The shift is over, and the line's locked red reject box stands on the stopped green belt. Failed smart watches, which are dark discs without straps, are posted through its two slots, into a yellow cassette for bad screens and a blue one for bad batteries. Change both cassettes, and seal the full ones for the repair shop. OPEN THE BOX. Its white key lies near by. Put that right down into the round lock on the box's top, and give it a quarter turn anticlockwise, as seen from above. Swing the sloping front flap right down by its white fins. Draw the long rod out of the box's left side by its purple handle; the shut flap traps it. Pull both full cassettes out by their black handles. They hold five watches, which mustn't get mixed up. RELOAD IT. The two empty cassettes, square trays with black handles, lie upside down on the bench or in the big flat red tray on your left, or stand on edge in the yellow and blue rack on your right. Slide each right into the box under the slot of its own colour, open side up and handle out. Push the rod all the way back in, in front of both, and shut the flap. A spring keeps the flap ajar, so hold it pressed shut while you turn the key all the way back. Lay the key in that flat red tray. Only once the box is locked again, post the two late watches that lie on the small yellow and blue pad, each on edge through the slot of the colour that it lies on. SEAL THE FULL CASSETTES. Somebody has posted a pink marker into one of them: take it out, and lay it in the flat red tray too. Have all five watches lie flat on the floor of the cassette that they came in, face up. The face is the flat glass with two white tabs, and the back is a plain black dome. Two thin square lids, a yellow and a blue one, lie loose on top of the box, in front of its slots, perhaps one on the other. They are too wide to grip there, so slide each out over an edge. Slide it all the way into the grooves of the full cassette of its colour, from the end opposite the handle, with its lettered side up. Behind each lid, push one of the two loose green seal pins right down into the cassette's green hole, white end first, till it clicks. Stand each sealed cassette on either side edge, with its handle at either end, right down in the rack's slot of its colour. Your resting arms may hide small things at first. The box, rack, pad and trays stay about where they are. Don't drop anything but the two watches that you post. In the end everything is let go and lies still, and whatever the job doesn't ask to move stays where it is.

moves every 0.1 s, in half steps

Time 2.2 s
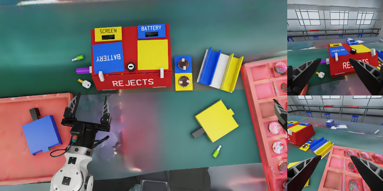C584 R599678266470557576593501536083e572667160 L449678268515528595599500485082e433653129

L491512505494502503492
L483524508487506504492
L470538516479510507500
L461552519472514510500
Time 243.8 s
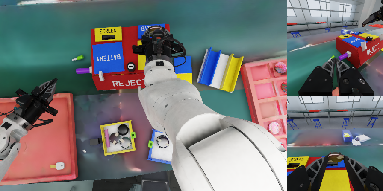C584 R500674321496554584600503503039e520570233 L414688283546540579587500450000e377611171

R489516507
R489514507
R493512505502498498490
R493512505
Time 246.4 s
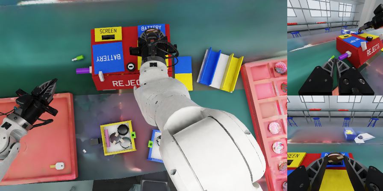C584 R496685323497553585600500504039e517581236 L414688283546540579587500450000e377611171

R500510500
R500508500
R498508500
R498508500
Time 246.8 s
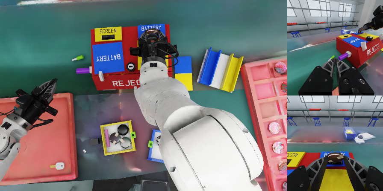C584 R497686323497553585600500504039e517582237 L414688283546540579587500450000e377611171

R498508500
R500504500
hold
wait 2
L510502501498502502500e499496506
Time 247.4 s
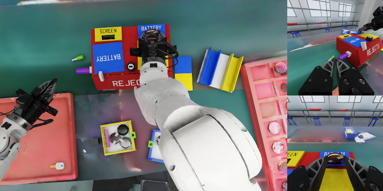C584 R496687323497553585600500504039e517583237 L414689283546541579587500450000e377610172

L534508501491506505500e497486522
L569514497483514510500e496472544
L601522485476522515500e497460564
L619530468471530522500e503452581
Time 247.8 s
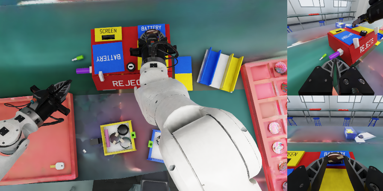C584 R496687323496553585600500504039e517583237 L429693281549556567580500441000e377604182

L629542439466536530500e512446592
L621544413465540538500e521440598
L606544387466544544500e532440603
L581544366467548550500e545444601
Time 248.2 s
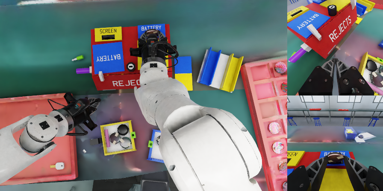C584 R496687323496553585600500504039e517583237 L450703262542583535560504420000e382593202

L552538358473548551500e552450594
L526524364477548549500e557456586
L505514374482546546500e557464572
L494504398487540537500e553472560
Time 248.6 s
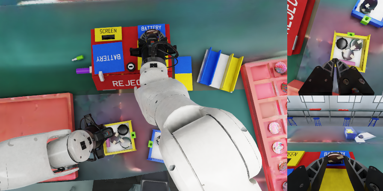C584 R496687323496553585600500504039e517583237 L454707237517598512528507404000e393584218

L490500424490532527500e543480542
L490500456496520518500e527490526
L496500481499508506500e511496510
L499500494
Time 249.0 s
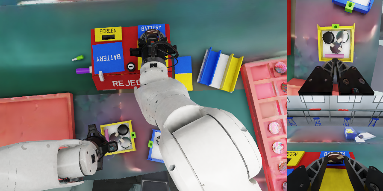C584 R496687323496553585600500504039e517583237 L452707229508599507516506401000e398582223

hold
hold
hold
R500500500500498498517 L500500500500500500540
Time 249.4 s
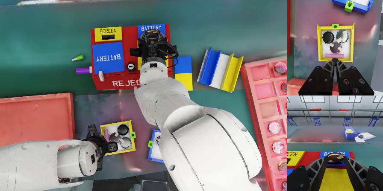C584 R496687323496553585600500504041e517583237 L452707229508599507516506401005e398582223

R500500500500498498517 L500500500500500500540
R498500500500500500513 L500500500500500500540
L500500500500500500540
L500500500500500500539
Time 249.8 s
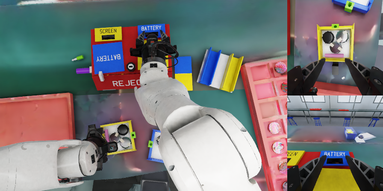C584 R496687323496553585600500505055e517583237 L452707229508599507516506401066e398582223

L500500500500500500524
L500500500500500500508
hold
hold
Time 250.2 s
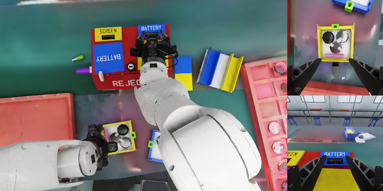C584 R496687323496553585600500505055e517583237 L452707229508599507516506401081e398582224

hold
R501496496 L502506500
R501494494 L502514502
R501490494 L502518502
R501490494 L502516502
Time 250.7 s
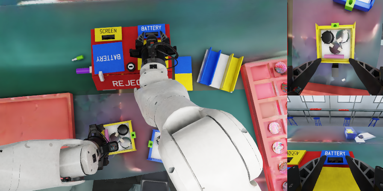C584 R496686322496553585600500505055e517581236 L452710229508599507516506401081e399584225

R503492496 L502510502
R503492496 L502510502
R501492496 L502512502
R500492498 L500512502
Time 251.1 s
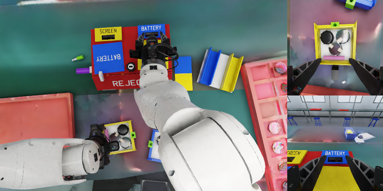C584 R496685321496553585600500505055e517580236 L452712229508599507516506401081e400586226

R502492498 L500510502
R503492496 L502510502
R501492496 L502510502
R501494496 L501510504
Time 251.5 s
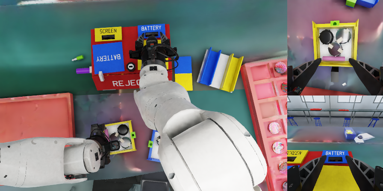C584 R496684320496553585600500505055e516579235 L453714229508599507516506401081e400587227

R503492496 L501510504
R503490496 L502510502
R503490496 L502510502
R503490496 L502510502
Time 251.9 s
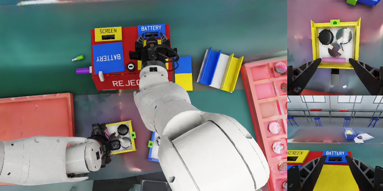C584 R496683319496553585600500505055e516577235 L453716229508599507516506401081e401589228

R503490494 L500510502
R502492498 L500506502500500500477
L500502502500500500477
L502502502500500500487
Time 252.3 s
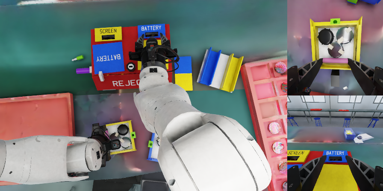C584 R496682319496553585600500505055e516576234 L453716230508599507516506401067e401589229

L502502500500500500492
L500500500500500500492
L500500500498500500492
hold
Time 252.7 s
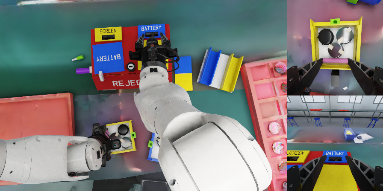C584 R496682319496553585600500505055e517576234 L453716230508599507516506401067e401589229

hold
hold
hold
L500480500
L500458500
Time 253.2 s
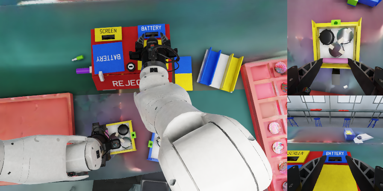C584 R497682319496553585600500505055e517576234 L453714230508599507516505401067e400587227

L474448499500492500490
L450448497500486500490
L436468497500484500490
L432486499500482500490
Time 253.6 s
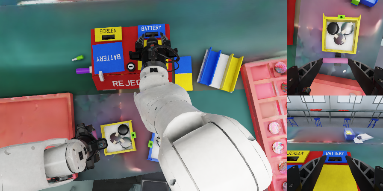C584 R497682319496553585600500505055e517576234 L442706230507599507525505403067e393578216

L428494496500480500490
L453496502500488500490
L453498502500488500490
L439500502500484500490
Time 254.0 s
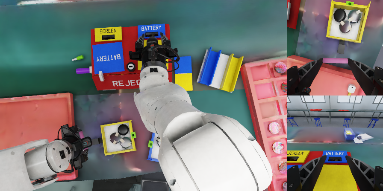C584 R497682319496553585600500505055e517576234 L431706229507599508535505406067e390574208

L427500500500480502490
L453500502502488500490
L453502502502488500490
L439504500500484500490
